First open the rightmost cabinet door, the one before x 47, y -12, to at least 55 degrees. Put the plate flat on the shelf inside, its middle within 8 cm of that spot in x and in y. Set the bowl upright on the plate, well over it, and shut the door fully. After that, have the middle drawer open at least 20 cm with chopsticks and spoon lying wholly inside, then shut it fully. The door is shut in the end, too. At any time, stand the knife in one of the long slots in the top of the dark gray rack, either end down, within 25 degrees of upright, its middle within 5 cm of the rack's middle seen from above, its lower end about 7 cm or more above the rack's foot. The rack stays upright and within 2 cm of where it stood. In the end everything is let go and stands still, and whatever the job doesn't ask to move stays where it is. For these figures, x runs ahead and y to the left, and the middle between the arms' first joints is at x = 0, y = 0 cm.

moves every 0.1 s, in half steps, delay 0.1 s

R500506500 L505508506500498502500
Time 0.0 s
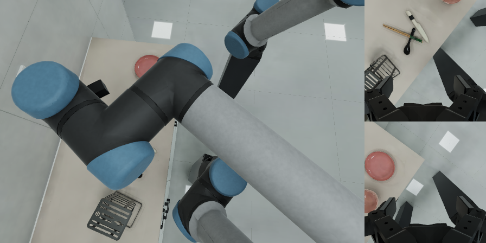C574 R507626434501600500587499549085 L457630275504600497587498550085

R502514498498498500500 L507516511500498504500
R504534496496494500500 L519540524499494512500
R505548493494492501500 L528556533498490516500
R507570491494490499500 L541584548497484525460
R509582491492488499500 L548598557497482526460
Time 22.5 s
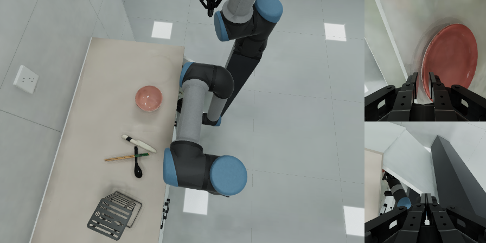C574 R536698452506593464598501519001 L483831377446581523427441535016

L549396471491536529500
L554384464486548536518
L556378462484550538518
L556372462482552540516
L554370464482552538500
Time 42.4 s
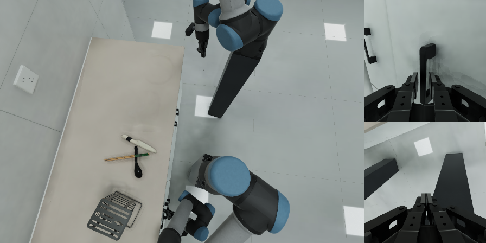C574 R531740419513593465542527587001 L474836193430566527433426508017

L504504502
L508508501502500502500
L520506498
L530504497
L548502495
L556502494
L572502492
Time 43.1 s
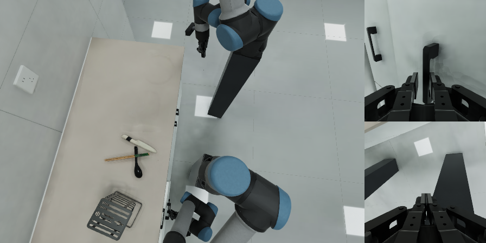C574 R531740419513593465542527587001 L480837193429565528434425508017

L580502491
L591502490
L595502490
L597502490
L597502490
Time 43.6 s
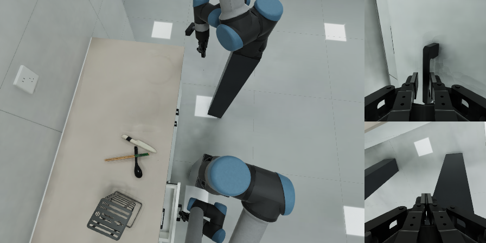C574 R531740419513593465542527587001 L499837190429565528434425508017

L593502490
L591502490
L578502492
L570502493
L554502494
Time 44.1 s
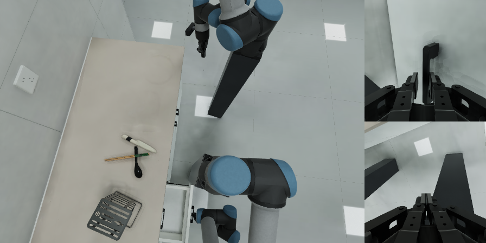C574 R531740419513593465542527587001 L518837188429565528434425507017

L546500495
L532500495
L524500495
L513498495
L512494495
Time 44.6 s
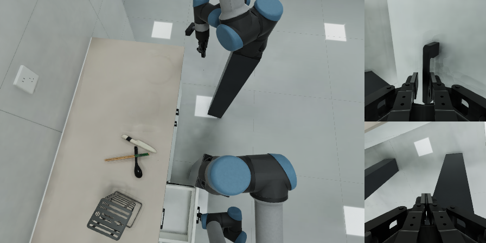C574 R531740419513593465542527587001 L526837188429565528434425507017

L515478492498502498500
L519464492498504496500
L525438489497510494500
L527422491497512492500
L521400494497518488500
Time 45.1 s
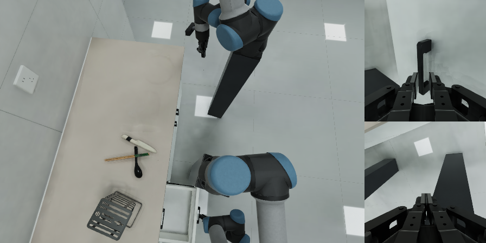C574 R531740419513593465542527587001 L530830186432567530433427511017

L512392497494520485500
L486392500494522481500
L468400501492520479500
L438412505491518477500
L422422506489518475500
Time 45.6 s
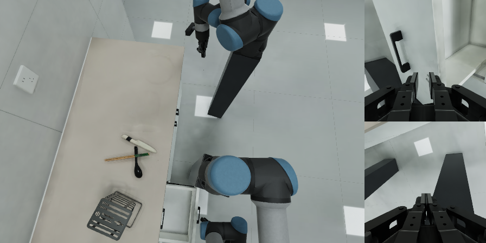C574 R531740419513593465542527587001 L528807187447577536426438525017

L409432510489516475500
L407438512489516475500
L416448509492514479500
L428456508492512481500
L452470503495508487500
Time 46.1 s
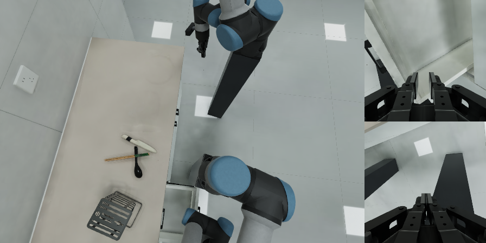C574 R531740419513593465542527587001 L509793189468588535420455539017

L468478503495504490500
L488490499
L494494501
hold
hold
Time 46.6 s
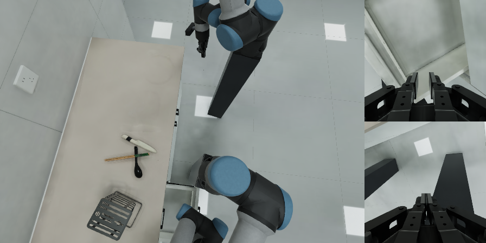C574 R531740419513593465542527587001 L504789190474590533418461542017

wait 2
L499492506502504500500
L498484514502506498500
L494466535505514491500
L491450551506520485500
L486428574510530479517
L483416588510534477517
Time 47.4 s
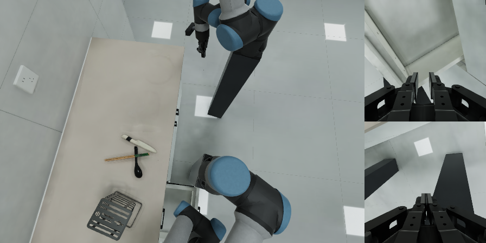C574 R531740419513593465542527587001 L502782197483591539420464549018

L482404598511538475516
L483402600511538475500
L481402603511540475500
L479404603509540475500
L473408603502538482500
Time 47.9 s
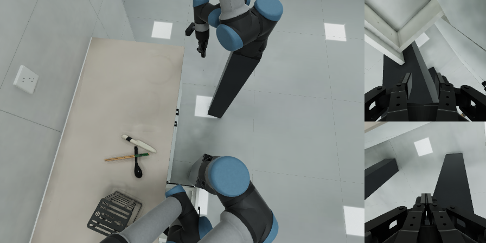C574 R531740419513593465542527587001 L498761219514587547432474569034

L469410606499538488500
L457422605492536499500
L447428602487534507500
L428442594482528518500
L415450588480526524500
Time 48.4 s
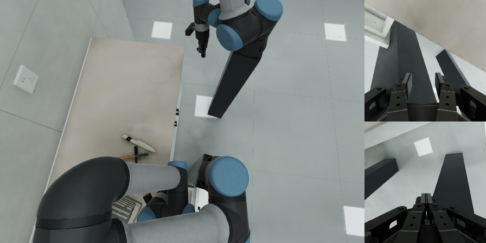C574 R531740419513593465542527587001 L489742243530589535454481587034

L394462576477520531500
L383468569476518537500
L374474564476516541500
L372476564476518541500
L372476562476516539500
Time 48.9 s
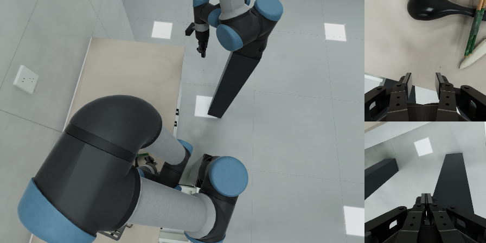C574 R531740419513593465542527587001 L464734260509599514473488596034

L374476560478516539500
L393478552482512534500
L410482544485510530500
L441488531490506519500
L458492521493506513500
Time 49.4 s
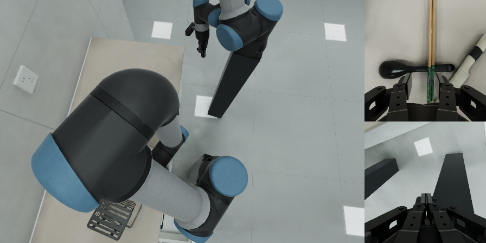C574 R531740419513593465542527587001 L441730270484599500485498599034

L483498510496502504500
L490500505
hold
hold
hold
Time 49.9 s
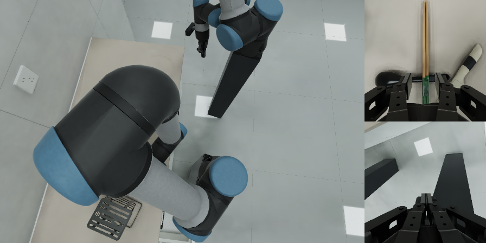C574 R531740419513593465542527587001 L436729273479598497487500599034

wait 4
L498506500
L498512500
L492528501
L488542501
L484554502
L486556501
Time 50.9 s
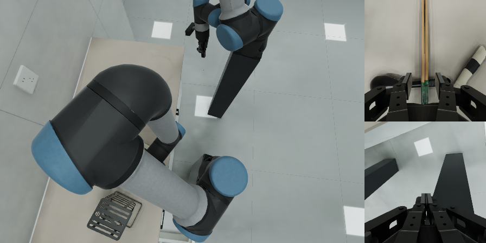C574 R531740419513593465542527587001 L434735273479598497487500599034

L488550501
L490542501
L492528501
L496518500
L498506500
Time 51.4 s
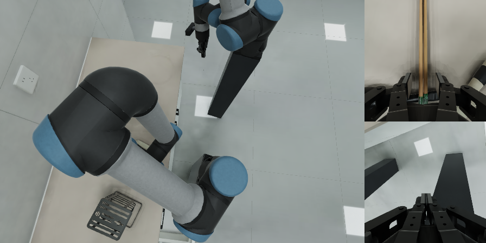C574 R531740419513593465542527587001 L432744273479598497487500599034

hold
hold
hold
L500500500502500500466
L500502500500500500466
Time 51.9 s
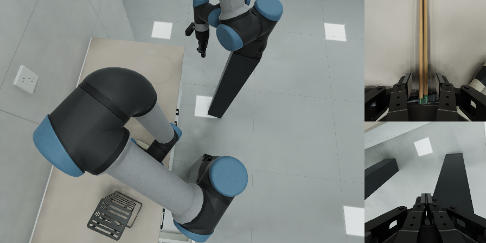C574 R531740419513593465542527587001 L432745273479598497487500599033

L500502500500500500468
L500500500500500500483
L500500500500500500488
L500500500500500500488
L500500500500500500488
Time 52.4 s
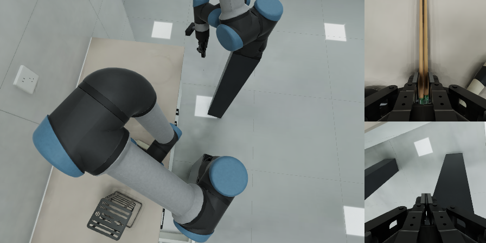C574 R531740419513593465542527587001 L431745273479598497487500599012

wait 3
L500494500
L500488500
L506476495502502500490
L511466491502506500490
L528454477508518497490
L543450467512526497490
L567454447522542496490
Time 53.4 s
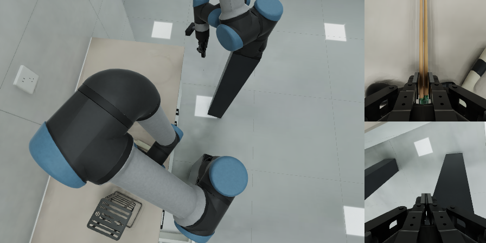C574 R531740419513593465542527587001 L434738271480598502493497600012

L582460437526550495490
L595464425529560493490
L599466425529560493490
L600476423528562497490
L600486423526560499490
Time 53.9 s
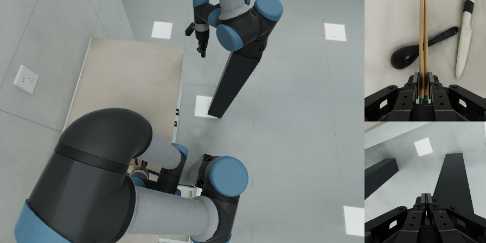C574 R531740419513593465542527587001 L454730256492595529534476591012

L600508421525558503490
L598522421523556506490
L600548423519554512490
L599560425516554516490
L599572425516552520490
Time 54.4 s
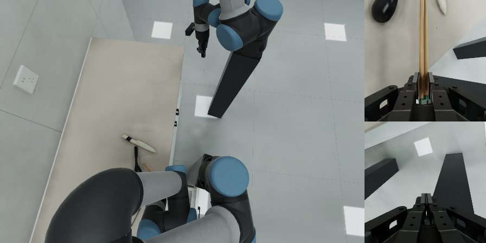C574 R531740419513593465542527587001 L477734238505589546571465560012

L594574423516550520490
L582584425512546521490
L569590428509542523490
L543602433503536526490
L527610435499530526490
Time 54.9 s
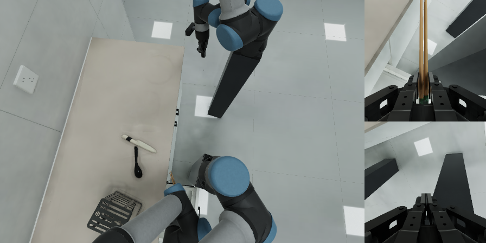C574 R531740419513593465542527587001 L496753221508585552593475526012

L503622437493522529490
L492628441489516531490
L482632444490514533490
L482632444490514533490
L480630442490514533490
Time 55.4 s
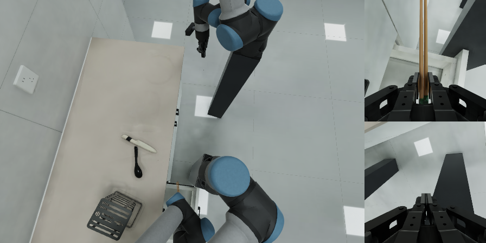C574 R531740419513593465542527587001 L495782206495589546599500511012

L480630444488514534490
L476624448488514534490
L473620453490512533490
L467610457489510531490
L462606462489510531490
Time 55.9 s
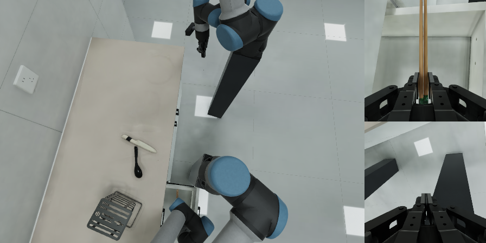C574 R531740419513593465542527587001 L490808195477589540597525500012

L461600470489508529490
L463596474491508527490
L470588483494506521490
L476584486496504515490
L485574496499502508490
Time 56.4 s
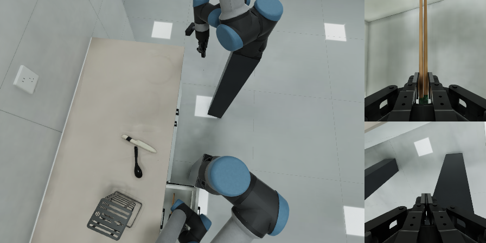C574 R531740419513593465542527587001 L481833187459584535588546490012

L490566499
L494550503
L496538502
L498520502
L498512502
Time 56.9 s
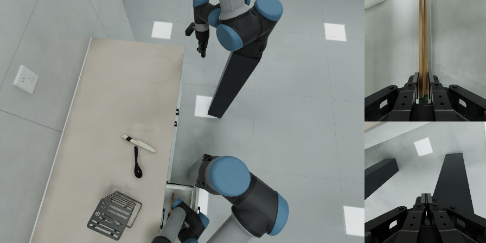C574 R531740419513593465542527587001 L479845187457584535587549489012

L500504504500500500516
L500504504500500500516
L500502502500500500516
L500502502502500498507
hold
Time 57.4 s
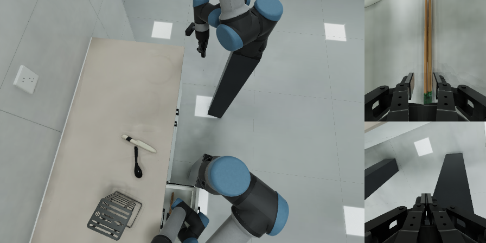C574 R531740419513593465542527587001 L478846187457584534587549489028

hold
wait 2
L500494500
L502488500
L504470500
L506456497
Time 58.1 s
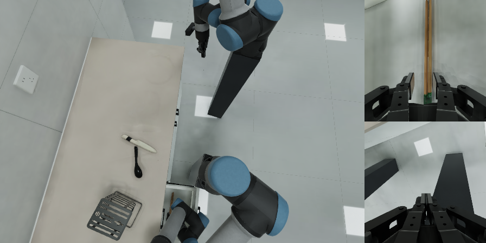C574 R531740419513593465542527587001 L479845187458584535587548490028

L512430501
L516414502502500498500
L528396513505498491500
L534388518507498487500
L547378529508498483511
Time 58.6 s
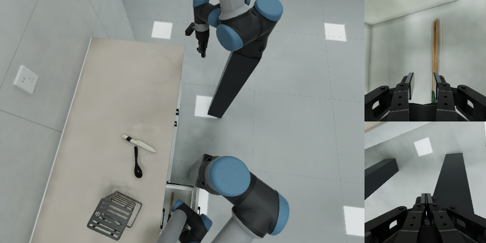C574 R531740419513593465542527587001 L483827189461584537589545491028

L552372535510500483511
L554370538512498479509
L553368541512498479500
L545368541512498477500
L537366544511500475500
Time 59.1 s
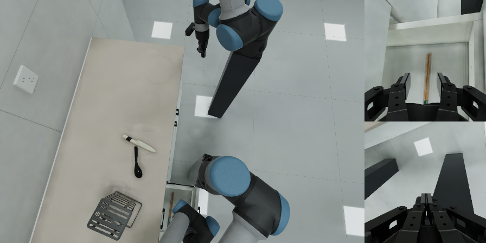C574 R531740419513593465542527587001 L495798198474586544595531496038

L523366548509500471500
L516364551507500471500
L502364554505500469500
L496364557505500469500
L481370562503500470500
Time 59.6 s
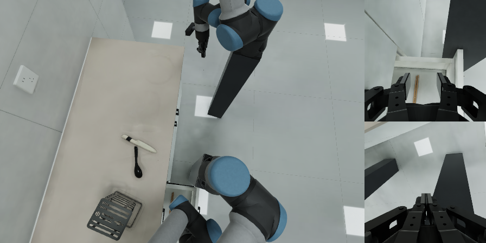C574 R531740419513593465542527587001 L499767210493586550600509497038

L471376565503498472500
L449392572498496478500
L438406575494494483500
L418428583489492489500
L409442586483490494500
